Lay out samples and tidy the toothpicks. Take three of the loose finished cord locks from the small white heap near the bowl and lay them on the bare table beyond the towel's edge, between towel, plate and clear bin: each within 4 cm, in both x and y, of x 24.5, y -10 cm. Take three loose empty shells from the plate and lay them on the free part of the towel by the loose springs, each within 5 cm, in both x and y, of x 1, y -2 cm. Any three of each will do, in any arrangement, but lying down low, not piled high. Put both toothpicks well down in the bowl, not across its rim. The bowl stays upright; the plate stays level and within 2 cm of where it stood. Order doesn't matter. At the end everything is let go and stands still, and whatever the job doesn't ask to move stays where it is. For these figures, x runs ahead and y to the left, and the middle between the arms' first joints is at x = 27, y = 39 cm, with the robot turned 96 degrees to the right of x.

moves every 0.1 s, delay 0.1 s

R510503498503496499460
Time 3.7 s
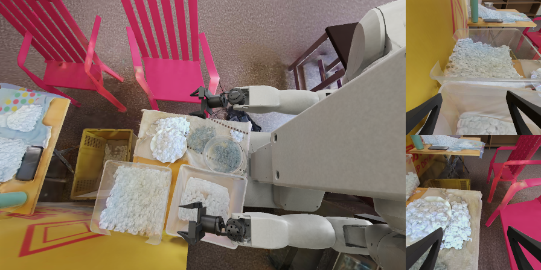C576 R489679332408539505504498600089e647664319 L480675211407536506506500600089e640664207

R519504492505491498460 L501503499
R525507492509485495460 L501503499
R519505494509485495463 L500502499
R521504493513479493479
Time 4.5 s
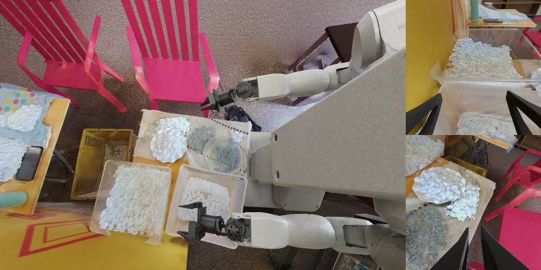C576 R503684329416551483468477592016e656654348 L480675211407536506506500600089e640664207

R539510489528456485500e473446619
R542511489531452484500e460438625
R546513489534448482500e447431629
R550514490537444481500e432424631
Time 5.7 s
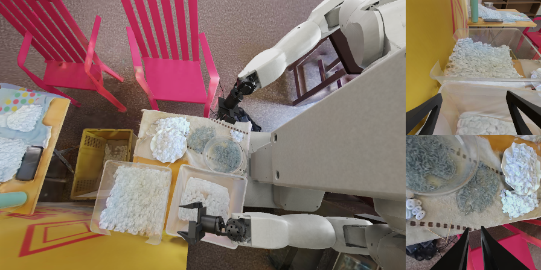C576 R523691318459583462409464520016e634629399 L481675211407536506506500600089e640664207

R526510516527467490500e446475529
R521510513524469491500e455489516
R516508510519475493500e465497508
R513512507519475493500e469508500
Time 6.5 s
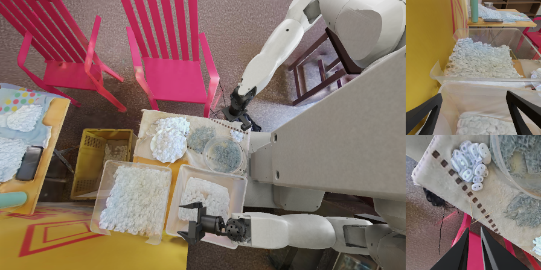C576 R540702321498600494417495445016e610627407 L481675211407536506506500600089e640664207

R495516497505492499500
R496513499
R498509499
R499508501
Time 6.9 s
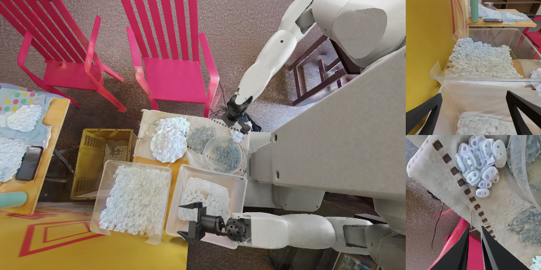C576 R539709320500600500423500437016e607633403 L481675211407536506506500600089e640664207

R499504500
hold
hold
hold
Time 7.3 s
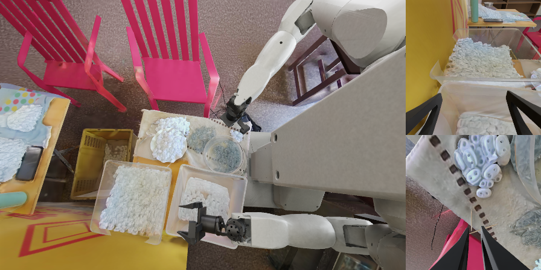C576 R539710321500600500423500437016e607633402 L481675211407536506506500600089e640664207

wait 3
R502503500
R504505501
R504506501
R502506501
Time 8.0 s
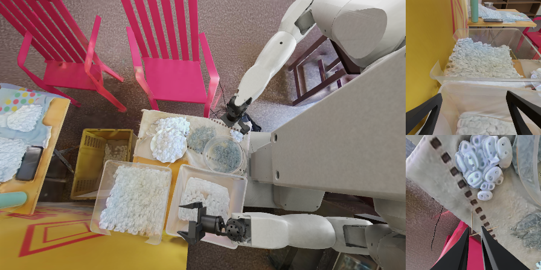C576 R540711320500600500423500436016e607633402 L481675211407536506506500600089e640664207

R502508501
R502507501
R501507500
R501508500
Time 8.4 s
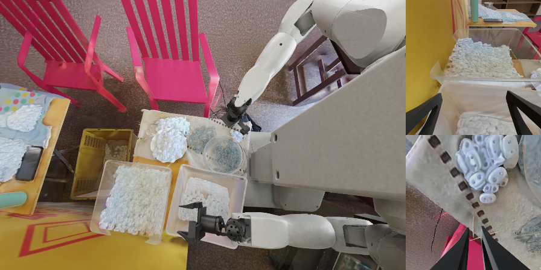C576 R540714321500600500423500437016e608634402 L481675211407536506506500600089e640664207

R500507500
R500507500
R500507500
R500507500
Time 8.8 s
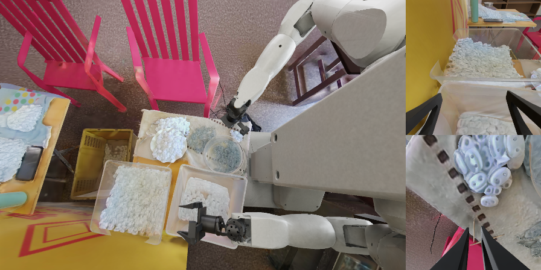C576 R540716321500600500423500437016e608635401 L481675211407536506506500600089e640664207

R501506500
R500505500
R500505500
R500505500
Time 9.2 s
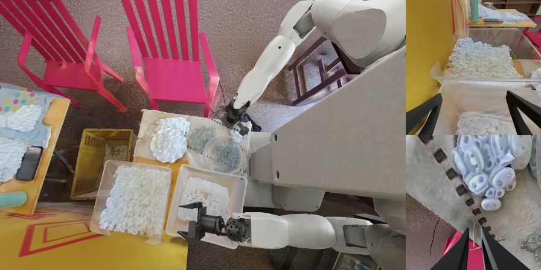C576 R540718321500600500422500437016e608635400 L481675211407536506506500600089e640664207

R500504500
R500504500
R501505500
R500500500
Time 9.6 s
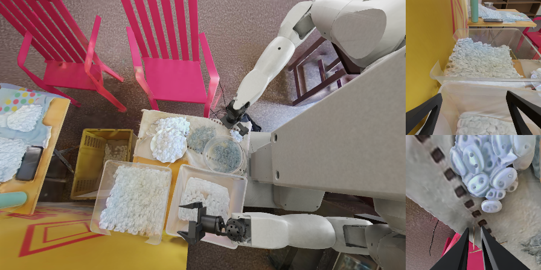C576 R540719321500600500423500437017e608636400 L481675211407536506506500600089e640664207

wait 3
R500501500500500500483
R500500500500500500483
R499500499500500501495
R498501499
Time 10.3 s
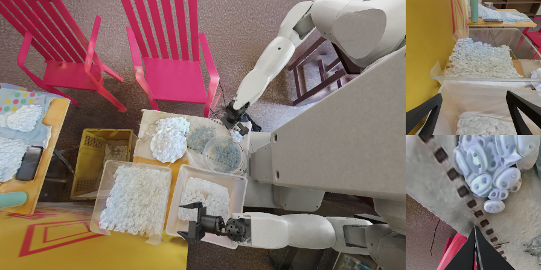C576 R541719321501600501423502437001e608636400 L481675211407536506506500600089e640664207

R498500499
R498500499
R498496498
R498493499
R498487499
R500482501
R501487502
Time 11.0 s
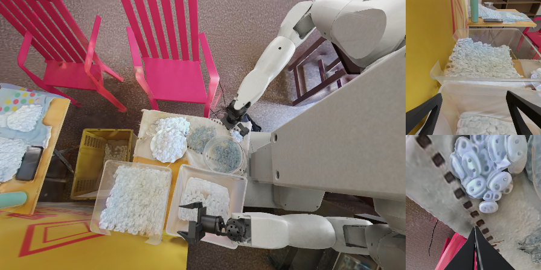C576 R541718320499600500423499436000e609636400 L481675211407536506506500600089e640664207

R500494504
R500498503
R501498502
R500499502
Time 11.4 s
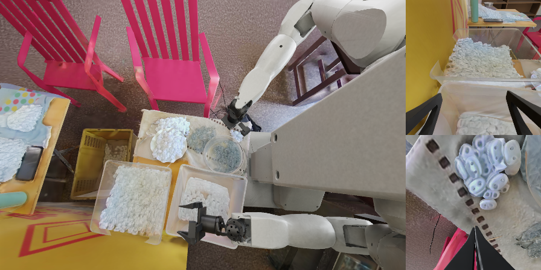C576 R541715320500600500423500436000e608635401 L481675211407536506506500600089e640664207

hold
hold
hold
R500489499
R500478499
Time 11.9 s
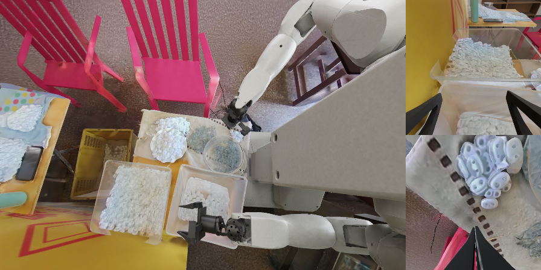C576 R542715320500600501423501436000e608634401 L481675211407536506506500600089e640664207

R496464486499501500500
R493458475499503500500
R486467451498504501500
R483480433498504502500
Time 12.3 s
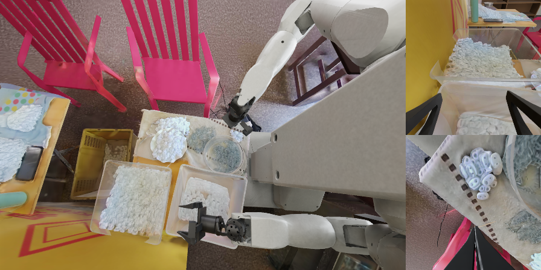C576 R541702316502600502421503439000e605636400 L481675211407536506506500600089e640664207

R481496422498504502500e461555442
R482504414498505501500e455553436
R481518425498504501500e459543442
R480529436499504502500e467534449
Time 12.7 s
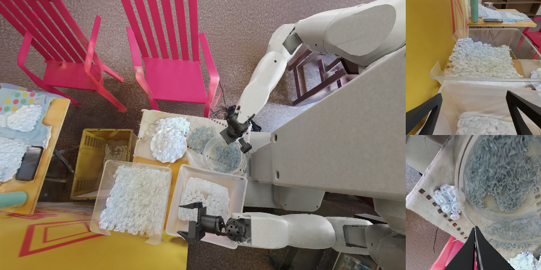C576 R537701295502600501418502443000e596650386 L481675211407536506506500600089e640664207

R486533458e479521466
R493530478
R498521496
R500516501
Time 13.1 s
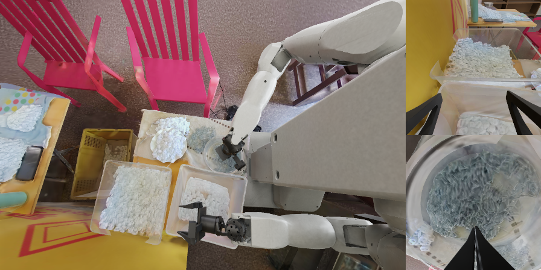C576 R533712281500600500417500445000e589658374 L481675211407536506506500600089e640664207

R500510500500500500523e493496504
R501505499500500500523e489495506
R499500500500500500517
R494499502
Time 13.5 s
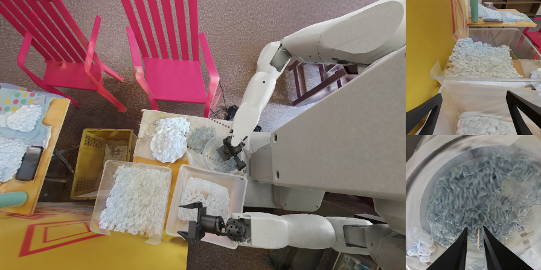C576 R535715280502600500417502444021e588657375 L481675211407536506506500600089e640664207

R496500501
hold
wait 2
R500489501500501500507
R501476502500502499507
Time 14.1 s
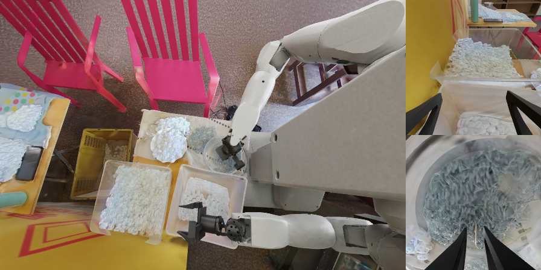C576 R534715281501600500416501445024e587656376 L481675211407536506506500600089e640664207

R499463516500508500500
R495455527499512501500e494477531
R497469551500517501500e507466546
R496483568502520501500
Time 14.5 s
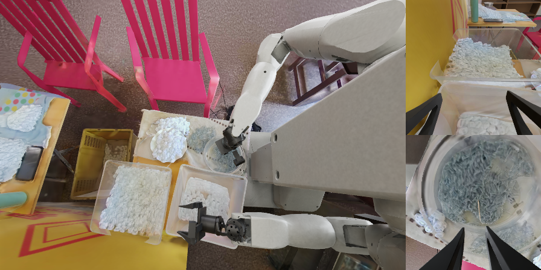C576 R533703285502600498411501454029e586653380 L481675211407536506506500600089e640664207

R498498576502522500500
R507508578502522498500e545460544
R509520564502518498500e543471529
R509528550501515498500e539483516
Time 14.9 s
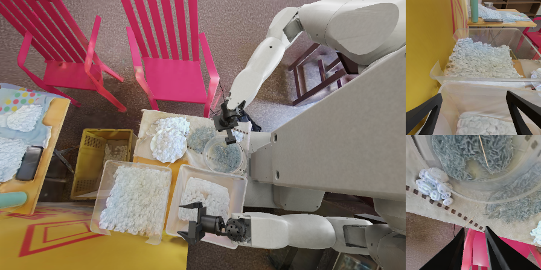C576 R530700312499600499402499481029e596639397 L481675211407536506506500600089e640664207

R510532530500510498500e531497502
R510534517501507497500
R509526504500503498500
R505517496
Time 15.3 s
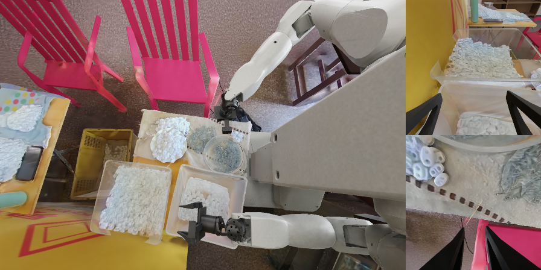C576 R531710325500600501400501494029e606636400 L481675211407536506506500600089e640664207

R501511497e511512488
R501509497e512513487
R503507496
R507505495
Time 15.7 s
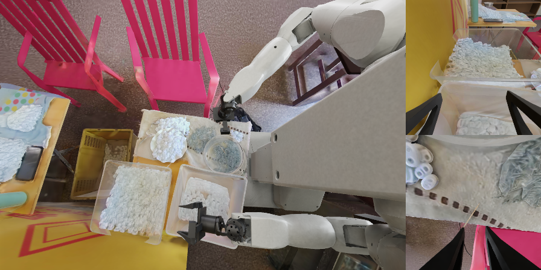C576 R530714325498600501400498495029e609640396 L481675211407536506506500600089e640664207

R504502498
R501500499
R501500499
hold
R501503498
R502506498
R501508498
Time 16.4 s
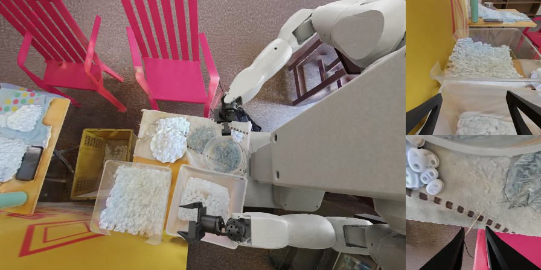C576 R531715324500600500400500495029e610641395 L481675211407536506506500600089e640664207

R502509498e509509490
R501508499e511510488
R503509498
R503506499
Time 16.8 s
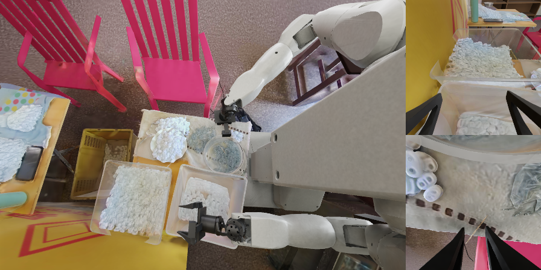C576 R532718322500600500400500494029e612644392 L481675211407536506506500600089e640664207

R500504501
R499504501e507506492
R499505501e508508490
R501507500
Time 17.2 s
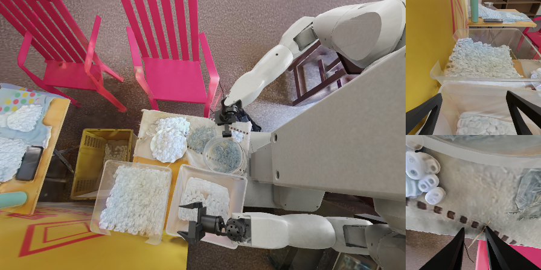C576 R532719323501600500400500494029e614645391 L481675211407536506506500600089e640664207

R502507500
R500500500
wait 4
R501500500
R501500500500500500471
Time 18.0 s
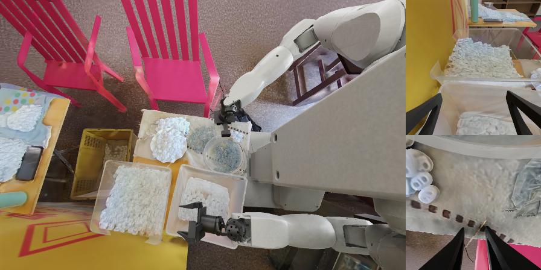C576 R531719323500600500400500495029e615646389 L481675211407536506506500600089e640664207

R501500500500500500471e503502497
R497500500500500502485
R494500499
R494500500
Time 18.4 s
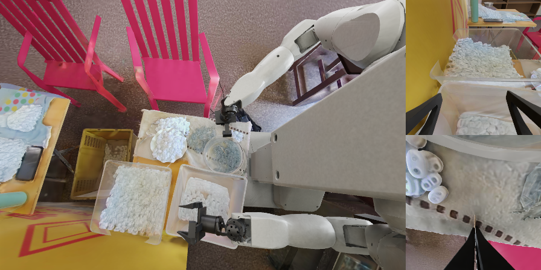C576 R533719323503600500400503495001e615646389 L481675211407536506506500600089e640664207

R493500501
R493496500
R493493500
R494487500
R497482501
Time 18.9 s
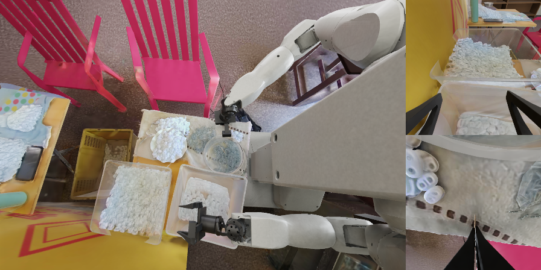C576 R532719323501600500400501495001e616646389 L481675211407536506506500600089e640664207

R498486500e502500500
R497493503e503501498
R497498502
hold
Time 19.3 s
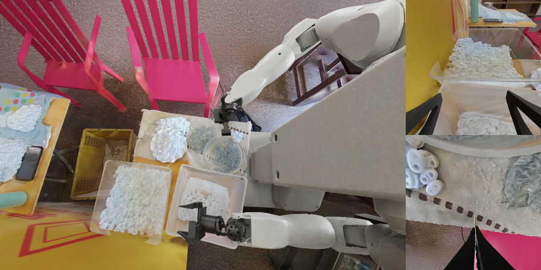C576 R531714324499600500400499495001e616646390 L481675211407536506506500600089e640664207

R501499498
hold
hold
hold
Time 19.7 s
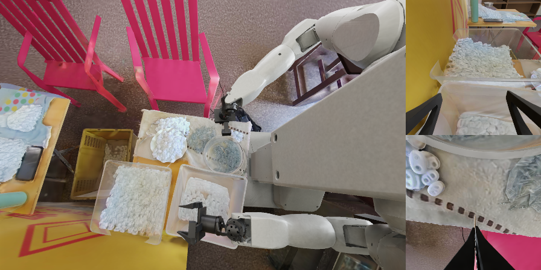C576 R531715323500600500400500495001e616646389 L481675211407536506506500600089e640664207

R499487499500497500500
R499475498500494500500
R496462483500483501500
R492455471500474501500
R487465451500466502500
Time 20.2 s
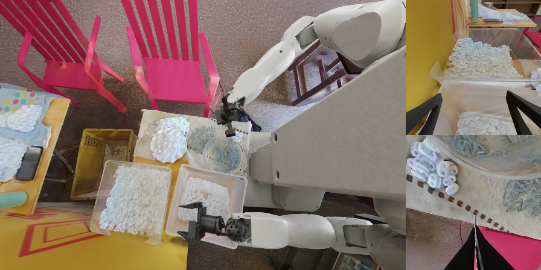C576 R533706319503600500402503480001e612645391 L481675211407536506506500600089e640664207

R482478440499463503500e441516482
R484491428499459502500e435522471
R483497422500453502500e429523463
R482512422500452502500e431522459
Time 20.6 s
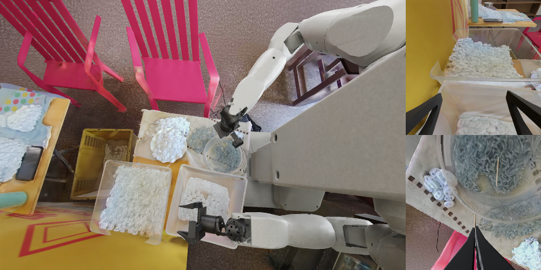C576 R531699304502600499414501449001e599648388 L481675211407536506506500600089e640664207

R480525422500451503500e434521456
R483534439500461502500e447514465
R487537458500471502500e462508476
R489529480500485502500e477502488
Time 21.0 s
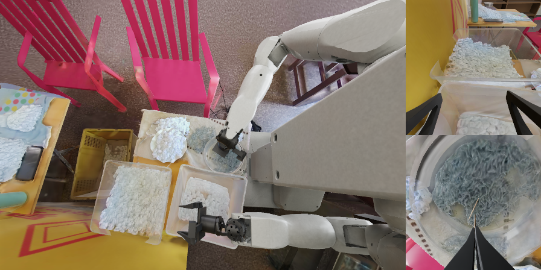C576 R529708282502600500448501415001e583654377 L481675211407536506506500600089e640664207

R491518497500497501500
R495509506501502500523
R498504504501501500523
R499501502500500500517e494496504
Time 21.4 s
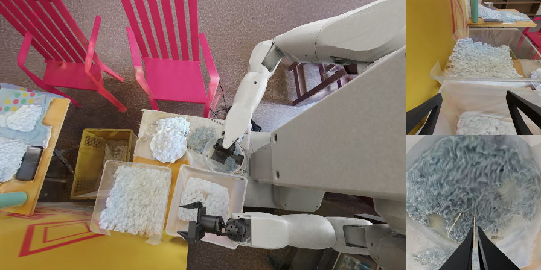C576 R527715278501600500456500410013e577655374 L481675211407536506506500600089e640664207

Re494496504
R498500503
R498500503
R499500502
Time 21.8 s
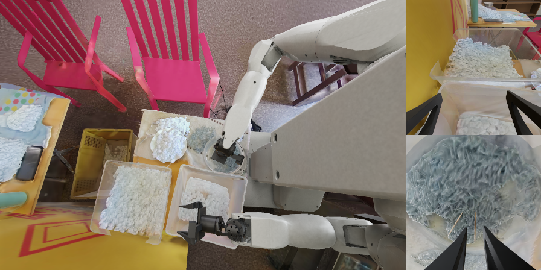C576 R527715278501600499456500410023e577655375 L481675211407536506506500600089e640664207

hold
hold
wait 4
R501490500
R501479500
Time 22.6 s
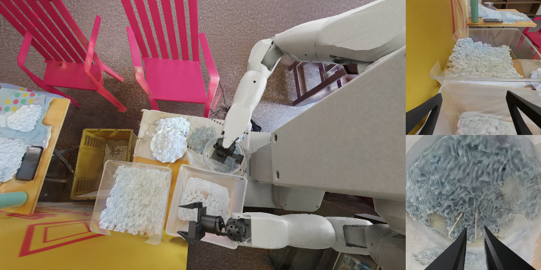C576 R527715279501600500456500410023e576654376 L481675211407536506506500600089e640664207

R507465508
R511456515499501501500e494479526
R525466534500502501500e507468543
R531479549502503501500
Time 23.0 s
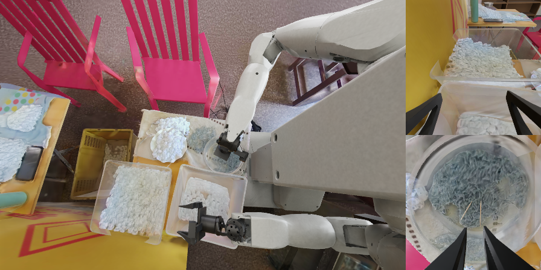C576 R530702282501600498454499411023e576650382 L481675211407536506506500600089e640664207

R539495553502503500500
R544505551e537459549
R535511541501502499500e530464538
R528515535e525471528
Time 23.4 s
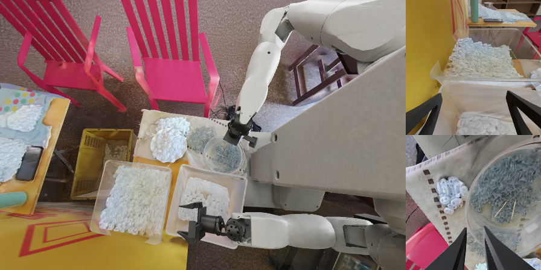C576 R541700298500600499451499413023e585638397 L481675211407536506506500600089e640664207

R515516522
R509517509
R504514499
R502513500
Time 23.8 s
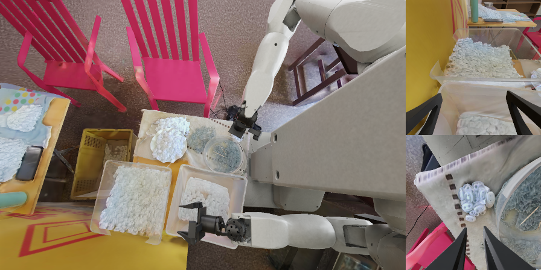C576 R546706306500600500450500414023e590631403 L481675211407536506506500600089e640664207

R502507497
R502503497
R502500497
R502500498
